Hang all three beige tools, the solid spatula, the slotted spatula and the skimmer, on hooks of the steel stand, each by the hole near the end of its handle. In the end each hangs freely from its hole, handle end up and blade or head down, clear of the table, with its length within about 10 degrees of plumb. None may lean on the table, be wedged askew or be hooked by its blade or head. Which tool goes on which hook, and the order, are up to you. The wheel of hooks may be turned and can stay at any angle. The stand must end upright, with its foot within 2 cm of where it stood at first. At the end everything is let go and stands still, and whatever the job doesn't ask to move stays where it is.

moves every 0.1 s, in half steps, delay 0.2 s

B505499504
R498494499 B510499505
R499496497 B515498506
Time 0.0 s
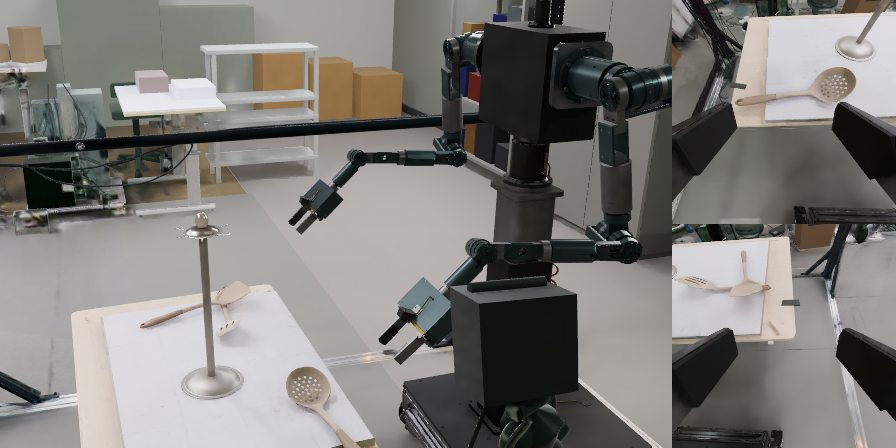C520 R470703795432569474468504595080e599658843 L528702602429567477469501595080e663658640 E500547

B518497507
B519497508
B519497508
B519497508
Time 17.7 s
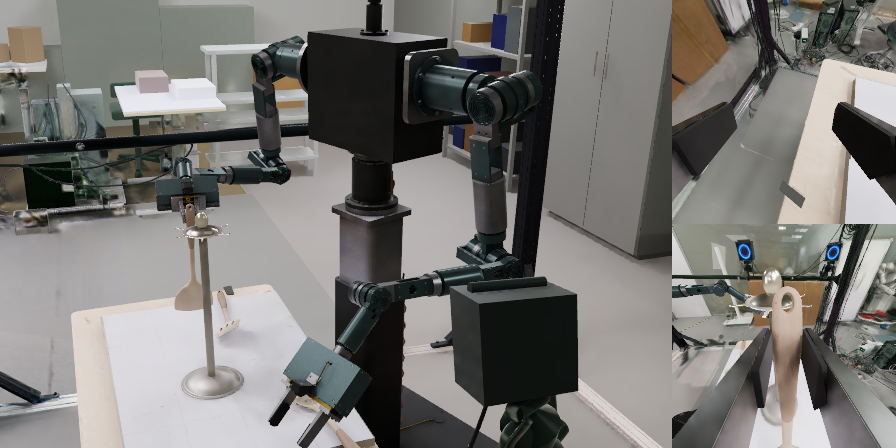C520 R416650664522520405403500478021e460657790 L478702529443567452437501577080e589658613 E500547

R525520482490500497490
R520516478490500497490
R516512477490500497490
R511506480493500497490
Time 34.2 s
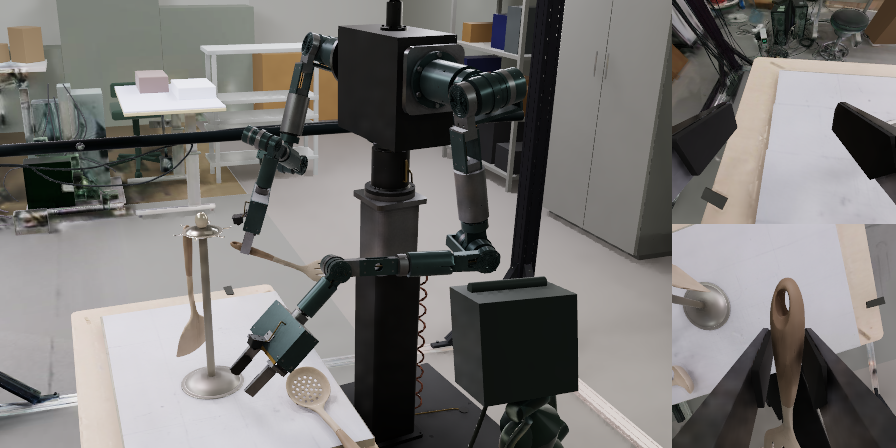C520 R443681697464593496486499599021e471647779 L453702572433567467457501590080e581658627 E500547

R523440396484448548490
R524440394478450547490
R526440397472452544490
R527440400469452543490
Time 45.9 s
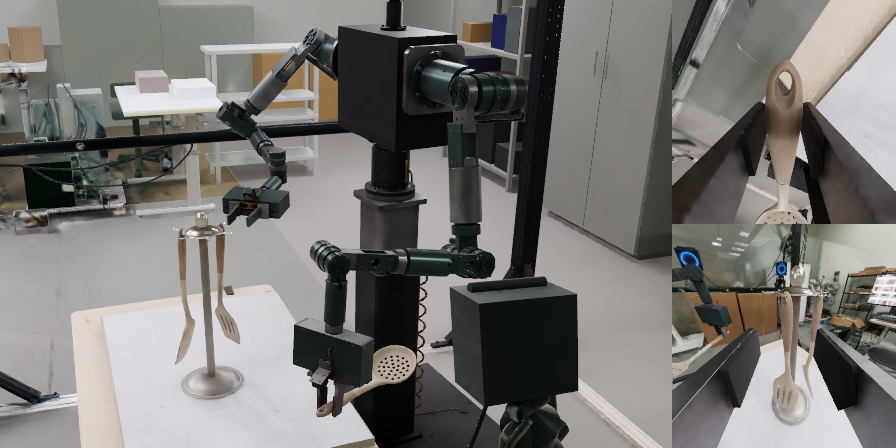C520 R442654673473509404404499527043e434631822 L492705551490599489424500565027e573650600 E500547

L397456480480560524490
L390454499485562526490
L388450511488560530490
L394446532492558531490
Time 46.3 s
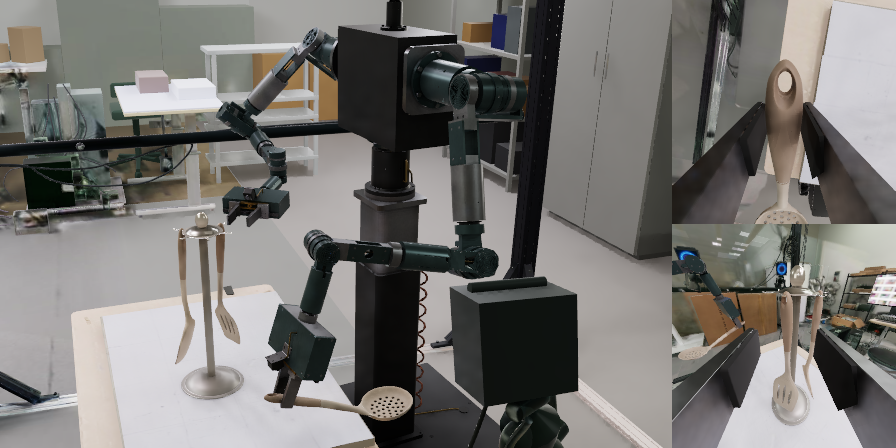C520 R442654673473509404404499527043e434631822 L468695548464592486463500593027e571646591 E500547

L397444549495560533490
L405442565499560535490
L417440576502558534490
L432436592508558535490
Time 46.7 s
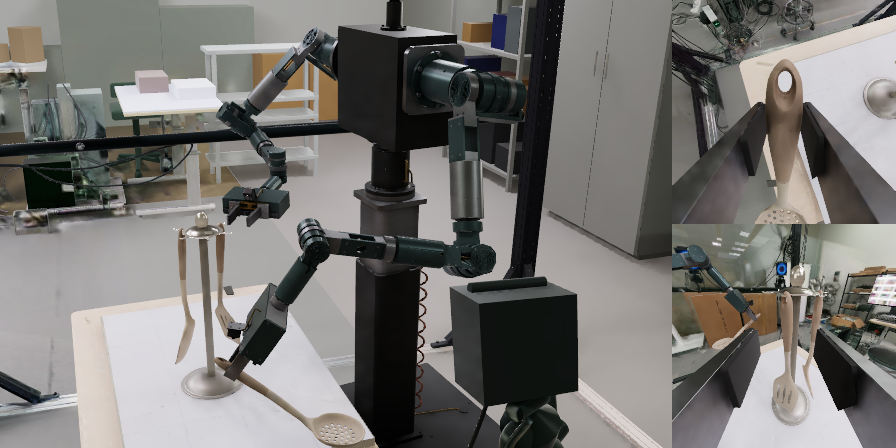C520 R442654673473509404404499527043e434631822 L446682559439579506510500600027e568641585 E500547

L445432598511558534490
L465432605516556532490
L481430610519556529490
L501430609523554526490
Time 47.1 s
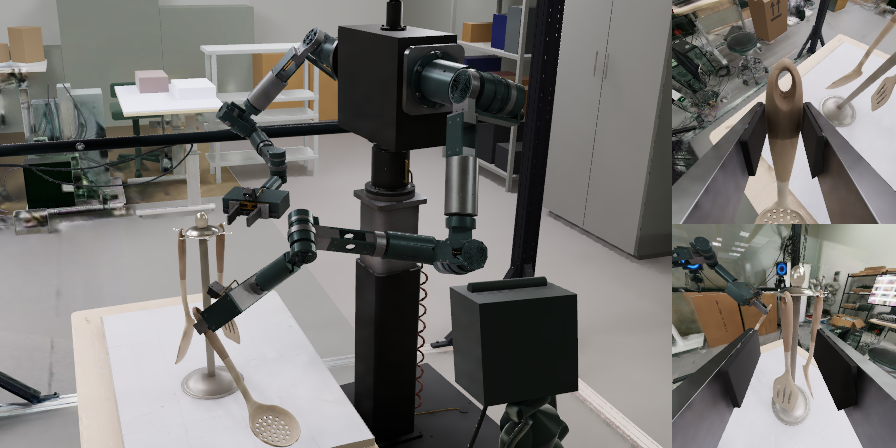C520 R442654673473509404404499527043e434631822 L434668581431559542553501585026e562638582 E500547

L516430605526554525490
L530434596526552524490
L540440588526550519490
L536456568523538511490
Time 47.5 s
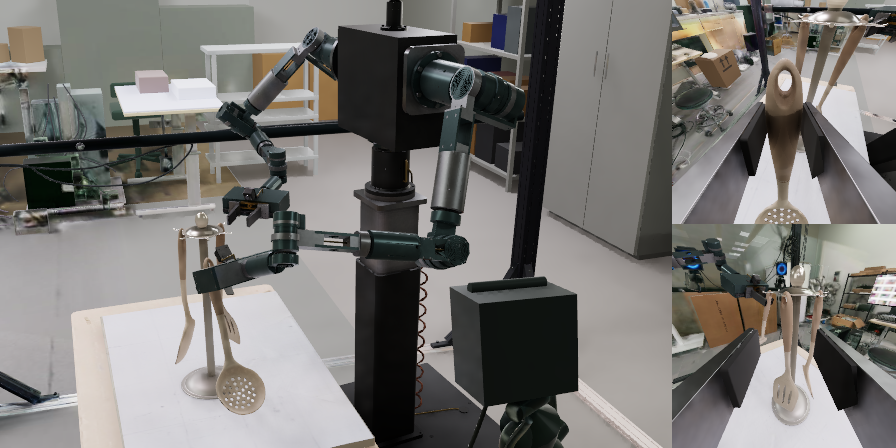C520 R442654673473509404404499527043e434631822 L438654605448536578583500555026e553636583 E500547

L526468548520526509490
L510484529513514506490
L493496514505502503490
L494500508
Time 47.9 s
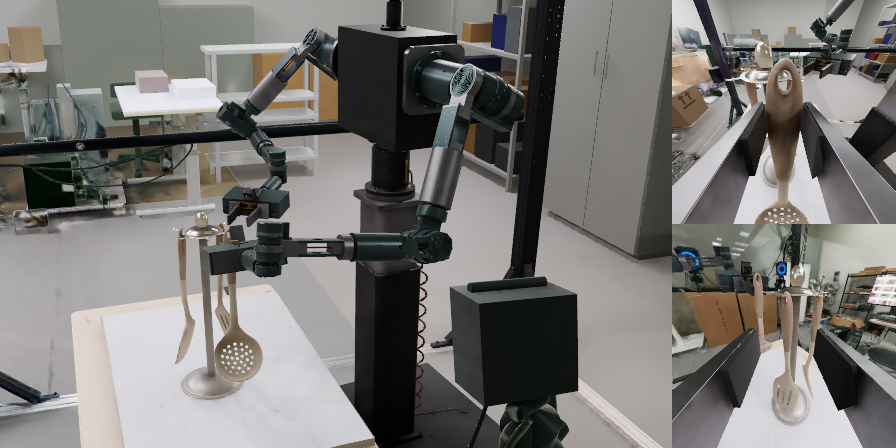C520 R442654673473509404404499527043e434631822 L444647616465520592594500535026e547635585 E500547

hold
hold
hold
L496502500
